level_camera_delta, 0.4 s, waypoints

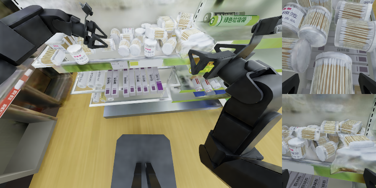R 208 167 260, -29 7 95, 96 -1 29, 99. L -189 243 465, 80 55 21, 23 5 -97, 79. Base. Camera 295, 0 87 50, 100 0 0

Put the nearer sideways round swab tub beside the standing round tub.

R500500500 L501516497499500501501 B500500500
